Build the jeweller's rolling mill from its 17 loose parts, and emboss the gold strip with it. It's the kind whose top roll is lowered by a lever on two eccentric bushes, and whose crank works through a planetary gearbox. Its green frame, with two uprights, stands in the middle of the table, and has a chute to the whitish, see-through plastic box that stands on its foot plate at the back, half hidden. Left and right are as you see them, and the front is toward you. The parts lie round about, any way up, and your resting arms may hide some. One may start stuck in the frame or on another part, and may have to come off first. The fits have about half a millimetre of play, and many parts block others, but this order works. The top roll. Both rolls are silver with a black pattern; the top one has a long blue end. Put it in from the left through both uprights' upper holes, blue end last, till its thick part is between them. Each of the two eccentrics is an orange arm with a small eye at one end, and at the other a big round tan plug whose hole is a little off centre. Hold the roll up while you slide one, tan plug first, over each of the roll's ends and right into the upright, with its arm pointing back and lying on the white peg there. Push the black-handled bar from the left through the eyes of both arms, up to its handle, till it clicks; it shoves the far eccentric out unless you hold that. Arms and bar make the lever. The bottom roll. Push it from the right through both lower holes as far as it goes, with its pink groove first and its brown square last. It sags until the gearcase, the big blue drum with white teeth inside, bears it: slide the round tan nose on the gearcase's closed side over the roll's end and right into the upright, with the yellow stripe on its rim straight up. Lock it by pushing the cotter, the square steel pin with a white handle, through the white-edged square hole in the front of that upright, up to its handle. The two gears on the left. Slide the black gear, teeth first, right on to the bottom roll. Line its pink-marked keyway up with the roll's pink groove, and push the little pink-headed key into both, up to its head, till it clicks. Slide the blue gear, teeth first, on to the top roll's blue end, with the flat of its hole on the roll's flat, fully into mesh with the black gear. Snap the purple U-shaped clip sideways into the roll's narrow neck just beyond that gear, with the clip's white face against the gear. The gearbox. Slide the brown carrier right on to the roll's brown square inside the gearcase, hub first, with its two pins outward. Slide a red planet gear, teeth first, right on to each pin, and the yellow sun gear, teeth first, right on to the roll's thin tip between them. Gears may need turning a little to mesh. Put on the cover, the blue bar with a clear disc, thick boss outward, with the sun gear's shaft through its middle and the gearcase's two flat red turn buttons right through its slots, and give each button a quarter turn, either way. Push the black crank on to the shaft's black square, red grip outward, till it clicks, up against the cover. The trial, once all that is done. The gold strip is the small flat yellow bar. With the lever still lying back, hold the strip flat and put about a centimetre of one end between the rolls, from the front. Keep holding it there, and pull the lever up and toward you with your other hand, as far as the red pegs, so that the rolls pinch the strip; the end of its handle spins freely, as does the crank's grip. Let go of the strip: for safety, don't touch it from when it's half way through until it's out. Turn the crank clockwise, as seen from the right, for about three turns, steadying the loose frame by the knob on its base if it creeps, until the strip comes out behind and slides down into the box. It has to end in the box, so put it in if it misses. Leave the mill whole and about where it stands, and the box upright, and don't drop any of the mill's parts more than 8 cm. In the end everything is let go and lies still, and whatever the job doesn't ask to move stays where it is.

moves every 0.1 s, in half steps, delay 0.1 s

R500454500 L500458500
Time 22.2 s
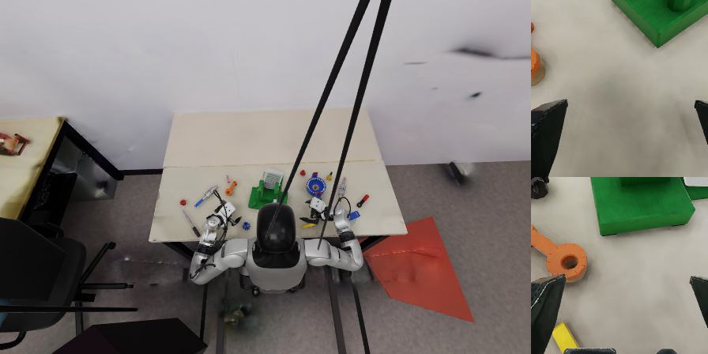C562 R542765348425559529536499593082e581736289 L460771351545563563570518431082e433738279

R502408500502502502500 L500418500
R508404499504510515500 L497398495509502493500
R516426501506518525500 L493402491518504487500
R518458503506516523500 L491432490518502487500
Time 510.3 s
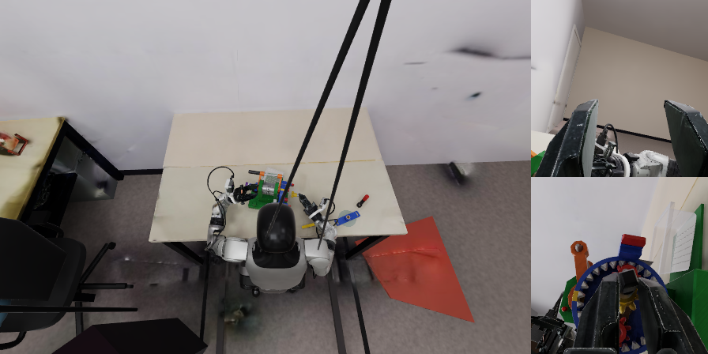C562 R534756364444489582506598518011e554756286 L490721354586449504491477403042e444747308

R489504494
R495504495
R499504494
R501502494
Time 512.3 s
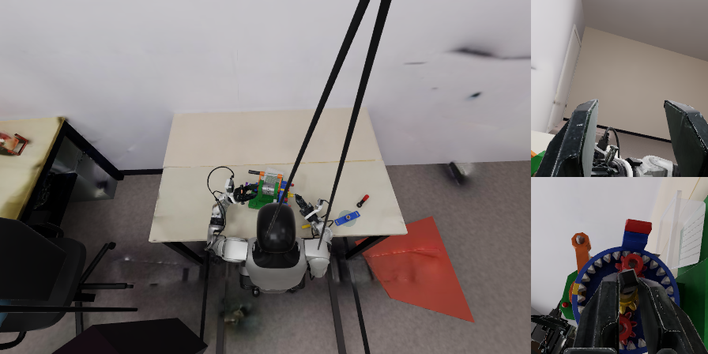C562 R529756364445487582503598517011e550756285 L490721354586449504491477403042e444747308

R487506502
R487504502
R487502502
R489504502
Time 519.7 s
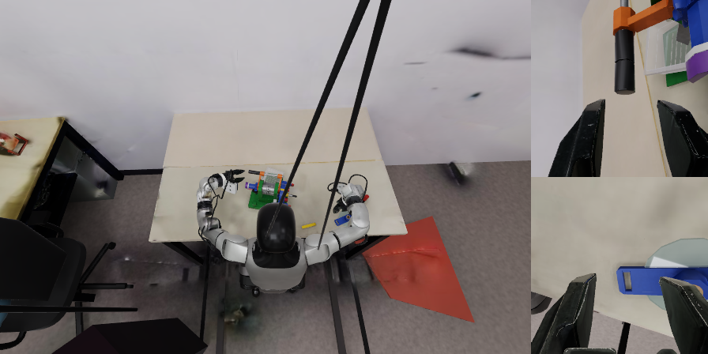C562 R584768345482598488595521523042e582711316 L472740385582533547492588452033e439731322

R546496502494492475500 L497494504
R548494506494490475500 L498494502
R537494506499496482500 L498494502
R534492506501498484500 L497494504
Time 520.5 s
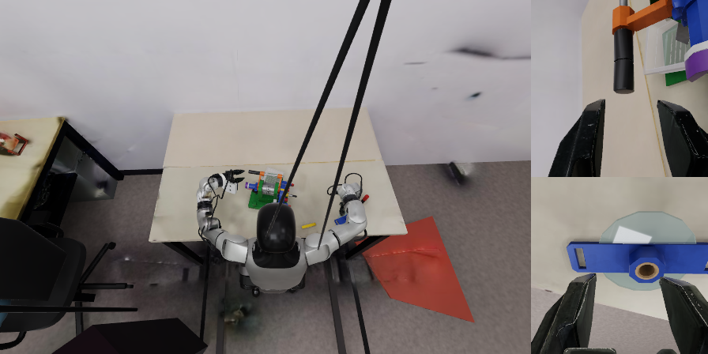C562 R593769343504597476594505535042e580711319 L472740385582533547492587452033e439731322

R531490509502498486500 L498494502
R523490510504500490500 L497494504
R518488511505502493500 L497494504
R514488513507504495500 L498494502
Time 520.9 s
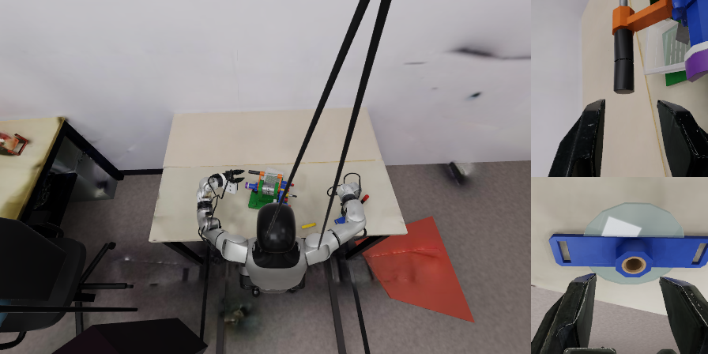C562 R595769343509596474593501538042e580712319 L472740385582533547492587452033e439731322

R514488513507504495500 L500494502
R512488512507504495500 L500492502
R512488512507504497500 L497494504
R512488512509504497500 L497494504
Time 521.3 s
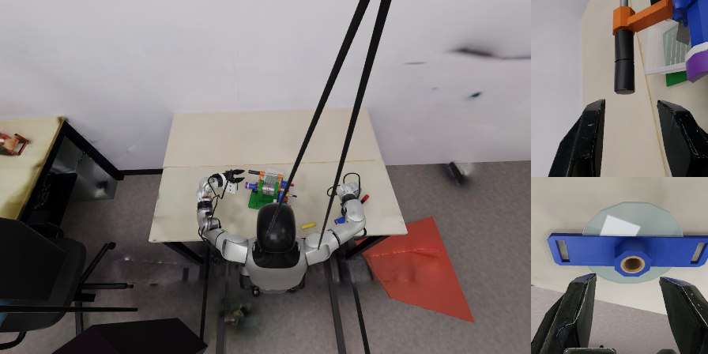C562 R596769342510596474593501538042e580712320 L472740385582533547492588452033e439731322

R512488514509504497500 L497494504
R512488514509504497500 L498494502
R512488512509504497500 L498494502
R512488512509504497500 L498494502
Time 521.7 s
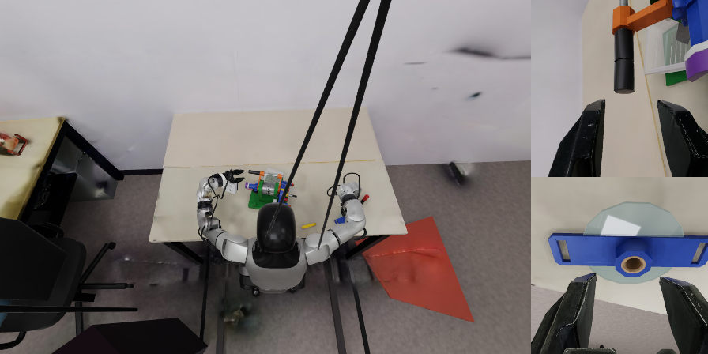C562 R595769343509596474593501538042e580712320 L472740385582533547492588452033e439731322

R512488512509504497500 L498494502
R514488513507506497500 L498494502
R512488510507506497500 L498494502
R514488511507506495500 L497494504
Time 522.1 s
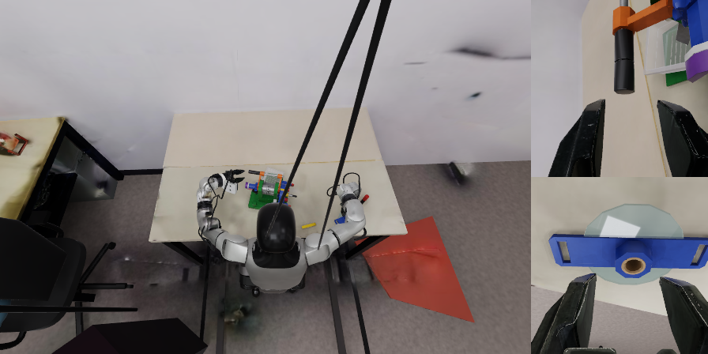C562 R595769343509596474593501538042e580712320 L472740385582533547492588452033e439731322

R512488510509504495500 L497494504
R514488511509504495500 L500494502
R512488512509504497500 L500494502
R514488511507506497500 L500494502
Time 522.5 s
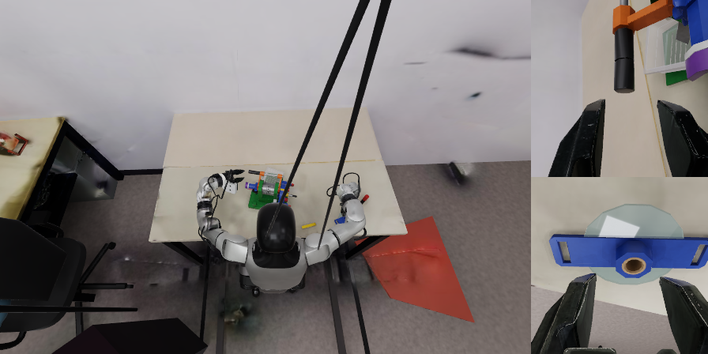C562 R595769343510596474592501538042e580712320 L472740385582533547492588452033e439731322

R514488511507506497500 L498496502
R514488511507506497500 L498496502
R512488512509504497500 L498496502
R512488512509504497500 L498496502
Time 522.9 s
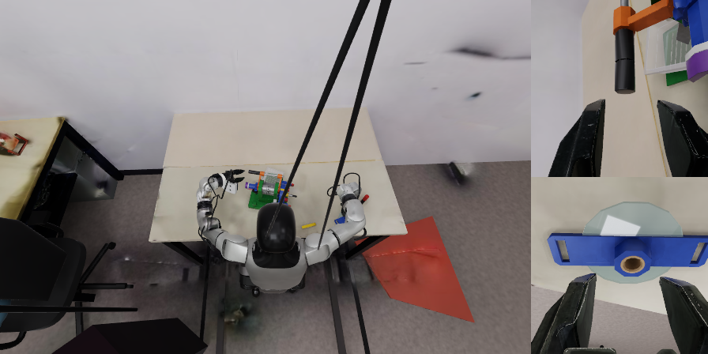C562 R596769343509596474593501538042e580712320 L472740385582533547492588453033e439731322

R512488512509504497500 L498496502
R512488512507504497500 L500496502
R512488512507504497500 L500496502
R514488511507506495500 L500496502
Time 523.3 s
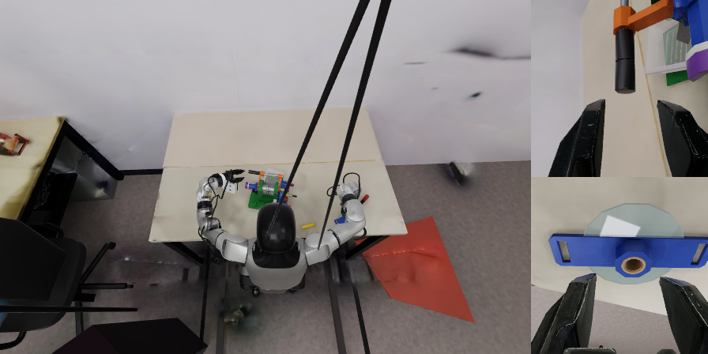C562 R595769343509596474593501538042e580712320 L472740385582533547492588453033e439731322

R512488510509504495500 L500496502
R512488512509504495500 L500496502
R512490512509504497500 L500496502
R514490511507506497500 L500496502
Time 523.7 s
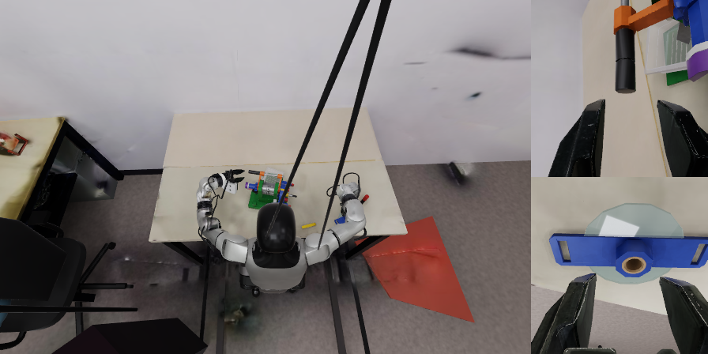C562 R595769343510596474592501538042e580712320 L472740385582533547492588453033e439731322

R512490512507506497500 L500496502
R512490510507506497500 L500496502
R512488510507504497500
R512488510509504497500
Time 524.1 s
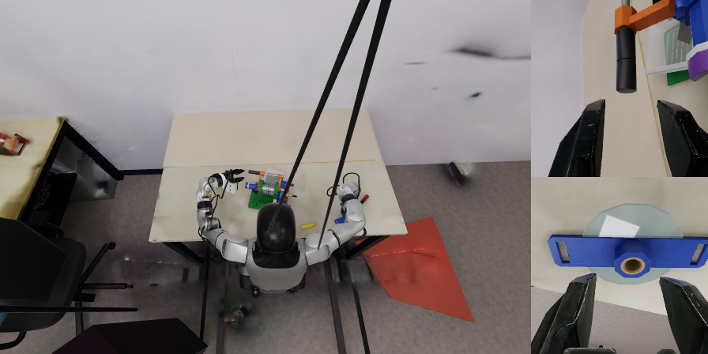C562 R595769343510596474593501538042e580712320 L472739385582533547492588453033e439731322

R514488511509504497500
R514488513509504497500
R512488510507506497500
R514488511507506497500
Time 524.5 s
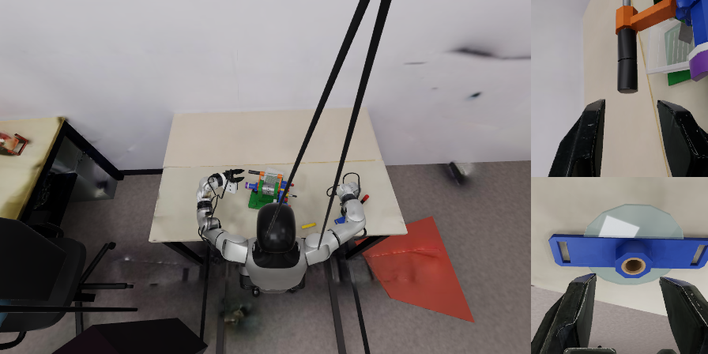C562 R595769343510596474592501539042e580712320 L472739385582533547492588453033e439731322

R514488511507506497500
R512488512509506497500
R512488512509504497500
R512488514509504497500
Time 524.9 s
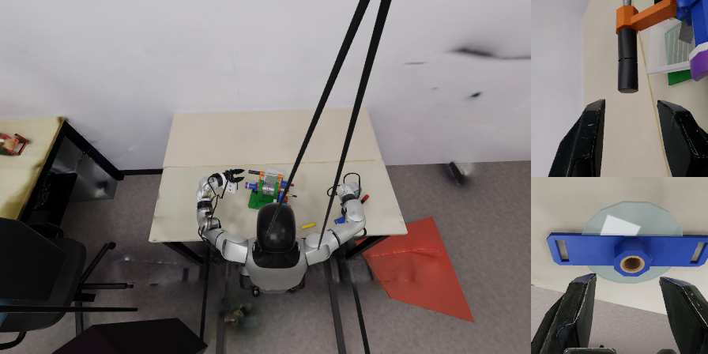C562 R596769343509596474593501538042e580712320 L472739385582533547492588453033e439731322

R512488512509504497500
R512488512509506497500
R510488512507504497500
R512488512507506497500
R512488512509506497500
R512488510509504495500
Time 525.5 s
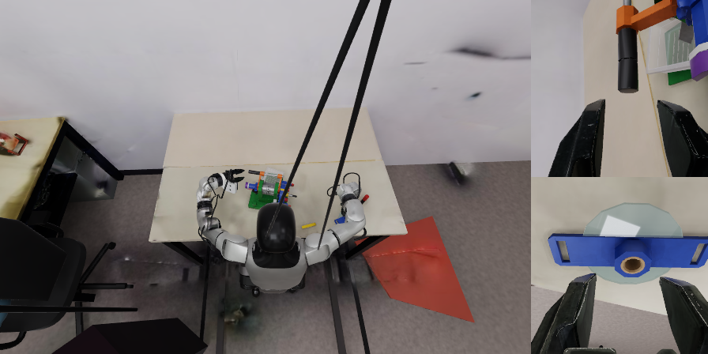C562 R595769343509596474593501538042e580712320 L472739385582533547492588453033e439731322

R512488512509504497500
R512488510507506497500
R514488511507506497500
R512490510507504497500
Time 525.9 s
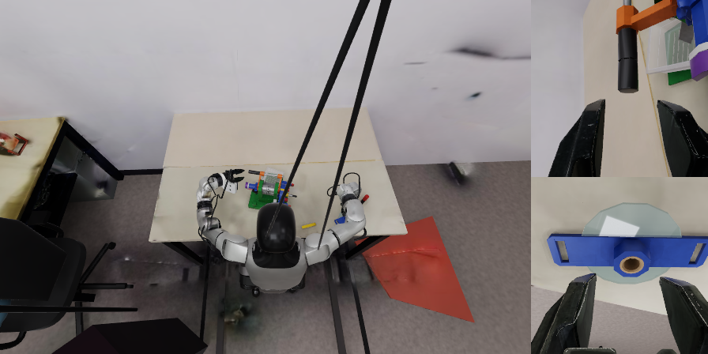C562 R596769343510596474593501538042e580712320 L472739385582533547492588453033e439731322

R512490512509504497500
R512488512509504497500
R510488512507504497500
R512490510507504497500
R519502509509506495500
R523512510511508496500
R523516510511510498500
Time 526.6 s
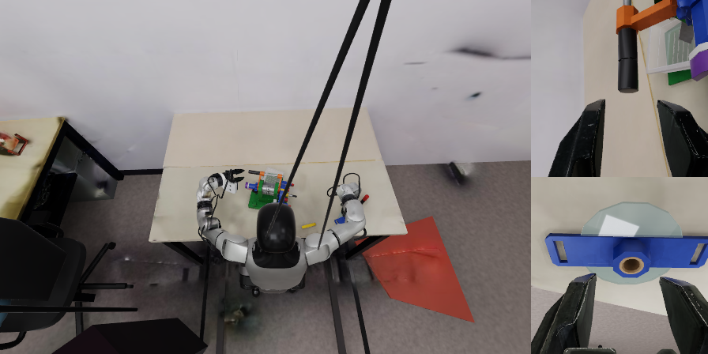C562 R596770342510596474593500538042e580712320 L472739385582533547492588453033e439731322

R516508513511508498500
R516506511509506497500
R515506509509506497500
R513506506509506497500
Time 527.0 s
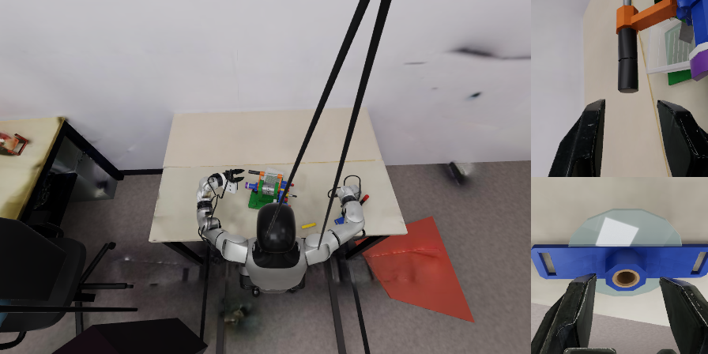C562 R597774342510596475593500537042e580715319 L472739385582533547492588453033e439731322

R513506506509506497500
R511506508506504499500
R511504508506504499500
R512498510506504499500
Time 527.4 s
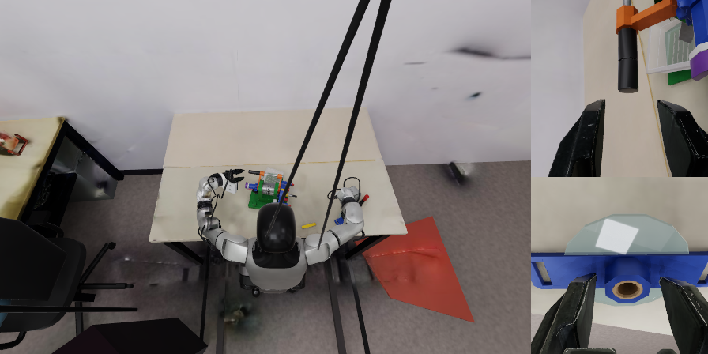C562 R597777342510596475593500537042e579716319 L472739385582533547492588453033e439731322

R515494509507506497500
R512490510507506497500
R512490510507506497500
R513490508507506497500
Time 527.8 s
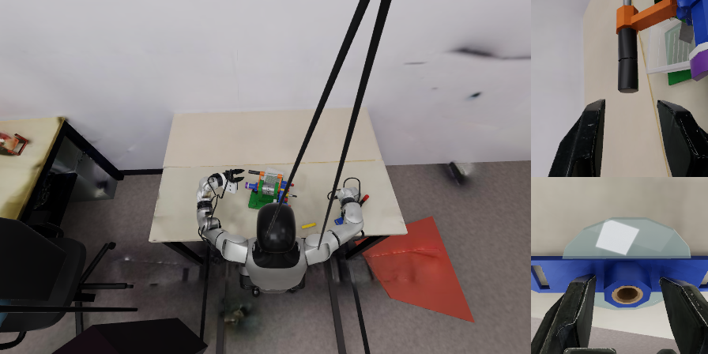C562 R598777341510596475593500536042e579717319 L472739385582533547492588453033e439731322

R512490510507506497500
R510490510507506497500
R512490510507506497500
R512490510507504497500
R512490510507504497500
R512490510507504497500
R512490510507504497500
R512490510507504497500
R512490510507504497500
R511490508507504497500
R509492506504502499500
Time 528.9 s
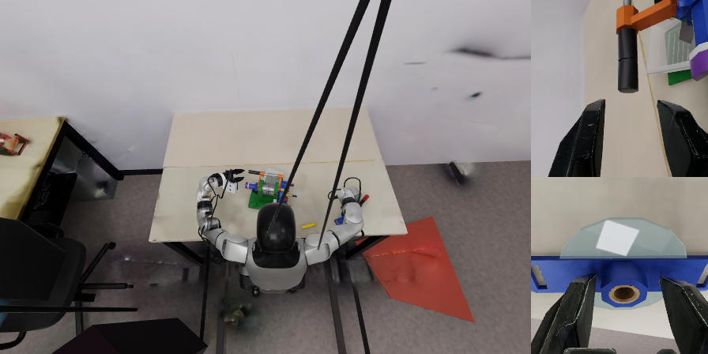C562 R598777342510597476593499536042e579717319 L472739385582533547492588453033e439731322

R506496503
R504498503
R504496501
R502496500
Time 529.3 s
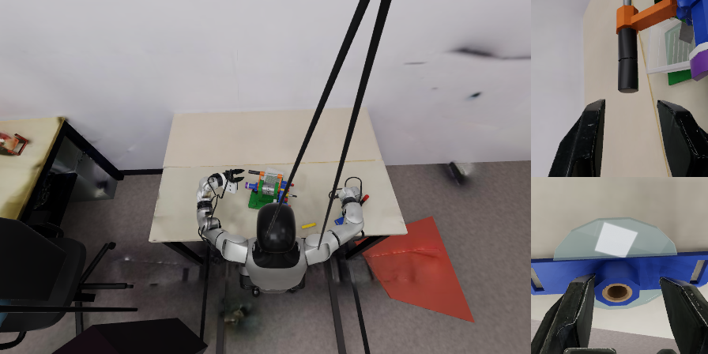C562 R599777343510597478594498535042e579716319 L472739385582533547492588453033e439731322

hold
R502498500
R504498501
R504498501
R504496501
R500498498
R499502496
R499500496500502498460
